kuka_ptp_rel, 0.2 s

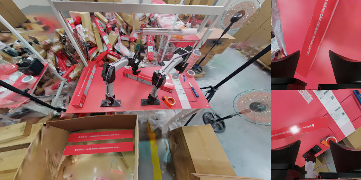R joints -52 85 111 -86 -6 -9, 181 -433 325, 38 -33 -86, -65 -76 0, 87. L joints -38 102 90 -45 25 55, 322 -88 187, 14 -65 -75, -96 9 -25, 87. Camera -415 1 902, 55 -6 -83, -5 -100 3

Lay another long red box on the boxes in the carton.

L: PTP_REL {A1 -1.54, A2 3.29, A3 3.10, A4 0.02, A5 0.93, A6 1.40}
L: GRIP(87.0)
